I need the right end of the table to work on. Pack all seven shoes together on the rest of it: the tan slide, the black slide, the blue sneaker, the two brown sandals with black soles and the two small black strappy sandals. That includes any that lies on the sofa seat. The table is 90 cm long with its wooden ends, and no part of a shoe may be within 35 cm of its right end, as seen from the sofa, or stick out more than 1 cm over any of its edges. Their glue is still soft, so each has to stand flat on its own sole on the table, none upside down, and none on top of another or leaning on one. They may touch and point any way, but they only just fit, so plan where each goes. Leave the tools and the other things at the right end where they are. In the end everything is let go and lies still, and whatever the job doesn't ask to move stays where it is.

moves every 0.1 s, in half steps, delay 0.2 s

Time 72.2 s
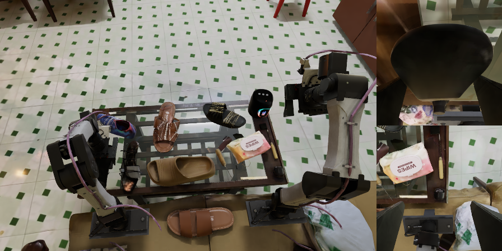C561 R595668356498589545600500504087 L405740339499600497600501506087

L500498502500498500460
L500498502500498500460
L500498502500500500460
L502498502500500500460
L502498502502500500460
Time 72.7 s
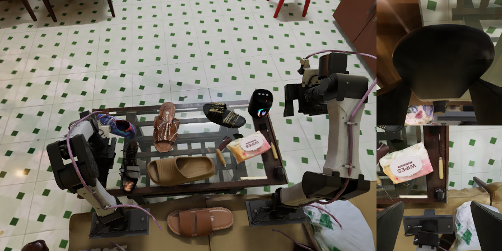C561 R595668356498589545600500504087 L405740339498600497600502506072

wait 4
R487502519504502506500 L500476504
R474504537509502512500 L498454504
R452510573515506523500 L497412510
R427518596518508535500 L491374525510500503490
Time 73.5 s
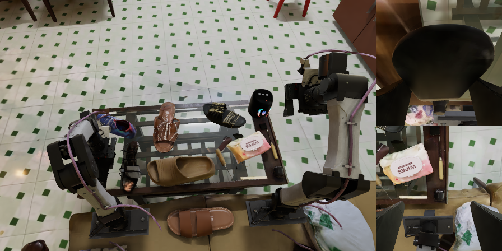C561 R595667359498588548600500503087 L406739337500600493600501506072

R406522613520510545500 L499362548524494501490
R396524618519510551500 L509372560532490496490
R384520614519510555500 L538398576541480482490
R378520611517508559500 L565418591548472469490
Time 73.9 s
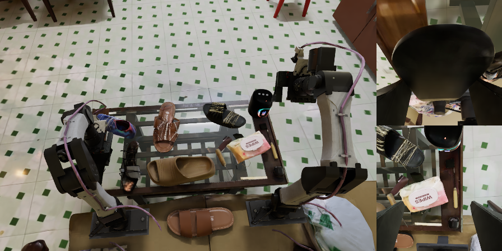C561 R584670379487577562599516502087 L406722339501600495600499507072

R367520597512504565500 L590418605556466453490
R358520586508500568500 L606410614559464443490
R348518570504496572500 L620392616558466433490
R339516561502492574500 L628378607556470425490
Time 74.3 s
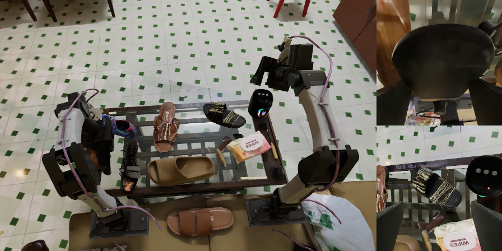C561 R566672400469559574591542505087 L415714353516597518596480521072

R332514541496486576500 L633364591552480417490
R329518525490480579500 L636354575547488411490
R336520499484474575500 L637348549539500408490
R347520480480470571500 L638350525531510404490
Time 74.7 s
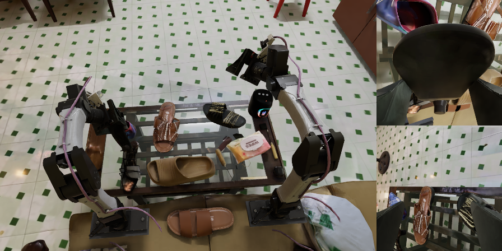C561 R540673412446535577569570517087 L430702370541578547579444523072

R378518468479472557485 L632362489519522405490
R406514465478474543485 L624372465509532407490
R418512462480474539492 L618392462504534422490
R414508459484474539500 L614406466502534434490
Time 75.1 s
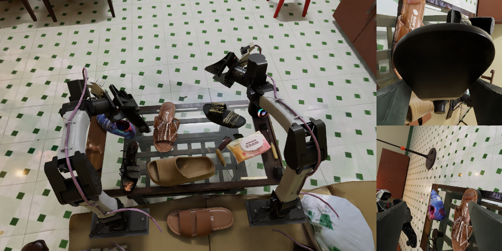C561 R520675411428517567542588522073 L447685376569545556550414508072

R394518434478462545500 L597434471496526454490
R379528410473452550500 L579456476488518469490
R380538382467440550500 L547466479489512481490
R389544364461434548500 L527470483493508488490
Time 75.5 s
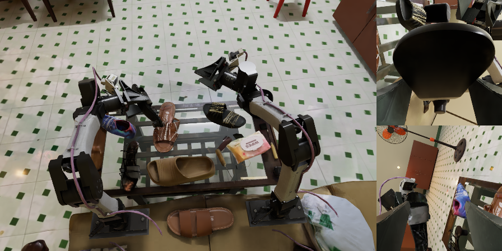C561 R505673404416497555515595528073 L462678377583525549529404500071

R409542363458436540500 L513474483498506492490
R423538372458438532500 L511476485502506494490
R445530401463452522500 L511476485504506494490
R460524426471462514500 L511478485504506496490
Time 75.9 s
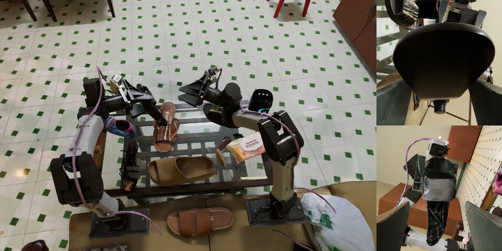C561 R488677383406477526482596519073 L464677376584524548526403504071

R478516459478478507500 L511482483502506496490
R489512479486488503500 L507484486504506498490
R493508488490492501500 L503488490
R493508490494494500500 L502494496
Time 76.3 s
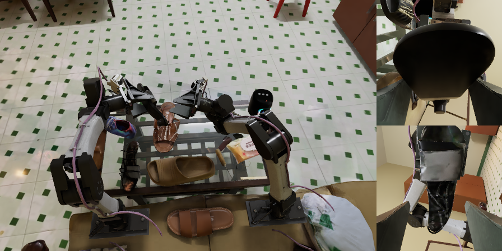C561 R484679375405474516474596506073 L465675375586522546524403502071

R493508490496494500500
R494510492
R494508492
R496504494
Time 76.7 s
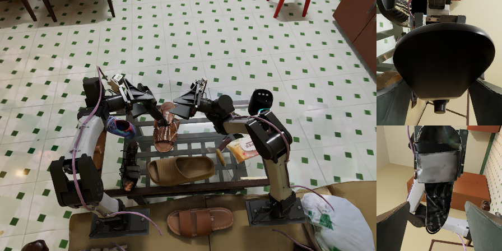C561 R483680374405473515474596504073 L465674374586521545523403502071

R498500496
hold
hold
hold
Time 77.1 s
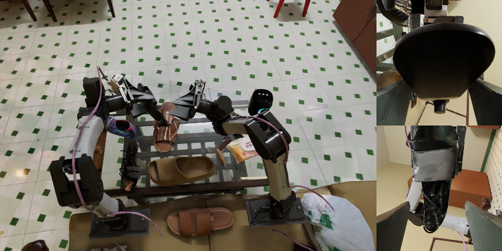C561 R483680373404474514474596503073 L465674374586522545523403502071

R484494495
R467490488500498502500
R445482479500496504500
R433472480500496504500
R439468483
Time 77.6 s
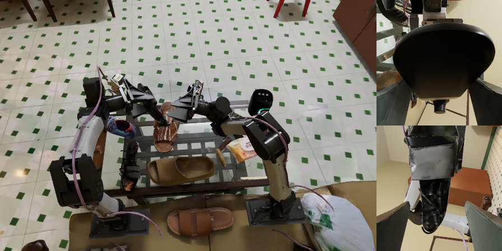C561 R477681369404474510474597500073 L465674374586522545523403502071

R449466489504506506500
R460470496504508506500
R464472500504510504500
R476476507504510504500
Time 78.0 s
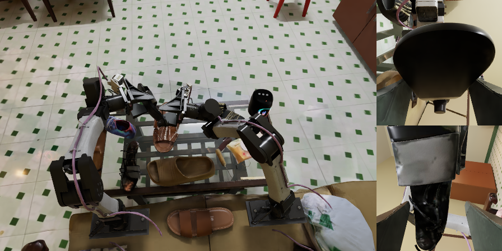C561 R468678364404474508473596498073 L465674374586522545523403502071

R489480511506510504500
R497478516506508504500
R499480516506508504500
R499480514506506504500
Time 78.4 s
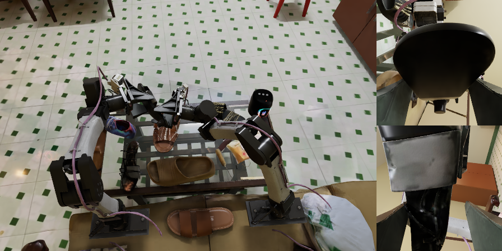C561 R466678364404474509473596498073 L465674374586522545523403502071

R499480514506506504500
R499484512506506502460
R500490508504504502460
R502494506502502500460
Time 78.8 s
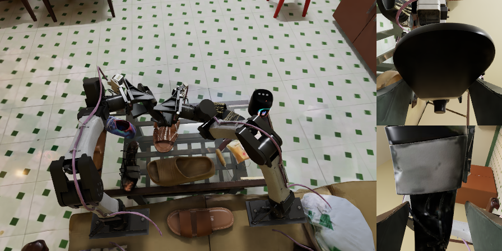C561 R466676365404472510472596500055 L465674374586522545524403502071

R502498504502502500460
R502498502502502500460
R500498502502502500460
hold
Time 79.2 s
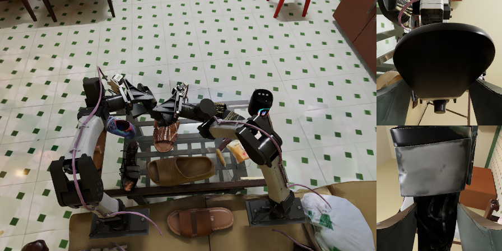C561 R466676365404472510472596501047 L465675374586522546524403501071

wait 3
L500498500500500500517
L502498500500500498517
L502498498498500498514
R504490498
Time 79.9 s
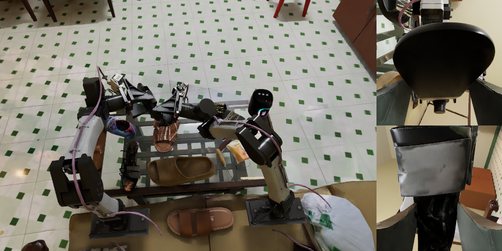C561 R466677366404474511474596502047 L465674375586522546524403501086

R504490496
R504492496 L500504498
R502492496 L500504498
R502492496
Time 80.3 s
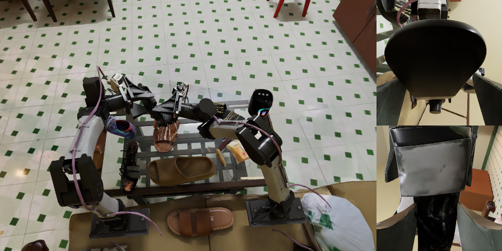C561 R466677366404473511473596503047 L465674375586521546523403502087

R502494498 L498504500
R502494498 L498504500
R502496498 L498504500
R502496498
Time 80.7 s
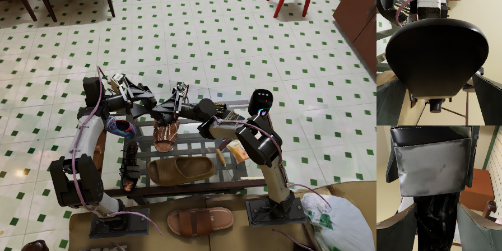C561 R466676365404473511473596502047 L465674374587521545523403502087

hold
hold
hold
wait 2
L479498491
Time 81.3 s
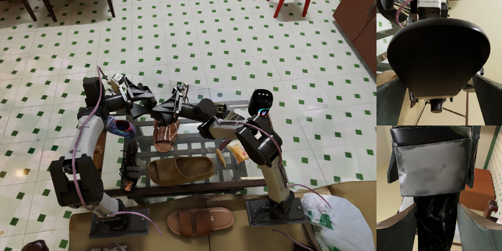C561 R466676365404473511473596502047 L465674374587521545523403502087

L461494480
L440486467504500504500
L426478460510502505500
R506504504503500490490 L436492459517506521500
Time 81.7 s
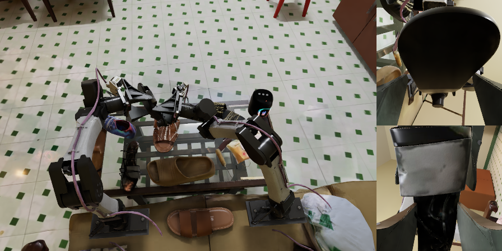C561 R466676365404473511473596502047 L459676370586526545523403512087

R514510507505504480490 L450508463524510535500
R527516515514508461490 L460544466525512557500
R545512524525512449490 L458576470524512575500
R558510531537514440490 L452598469517510587500
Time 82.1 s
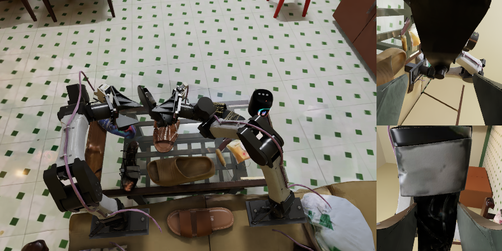C561 R467682367401492514491599495047 L453678360583539541537408513087

R560510533547512435490 L448604463511508596500
R554508539555508435490 L446612455503506596500
R551506547559506435490 L447624445493504597500
R553512557558508433490 L443630443489500595495
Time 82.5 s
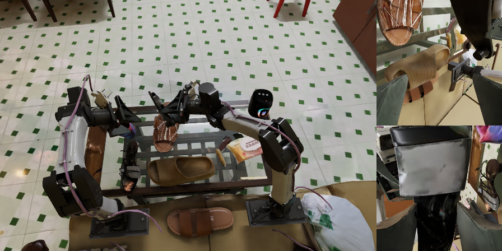C561 R477690370407533519533594500047 L447691353560569541574433505087

R555524561556508429490 L437628445489498595495
R558538567554510425490 L435614449489494589500
R556556569550510421490 L437602453489492585500
R558586571542512418490 L444578465490490569500
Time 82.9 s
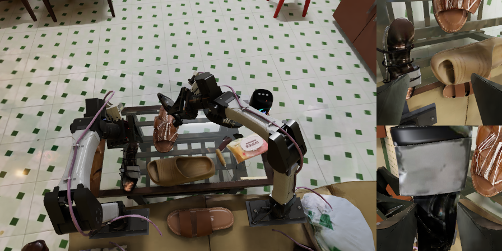C561 R486693375424558529563576512047 L443707344530588537594467502083

R556616565533514412490 L450558473493488554500
R555630557529514408490 L459534488496488534500
R559624555527516408490 L472520494497490520500
R553618551526514423490 L482514497499490512500
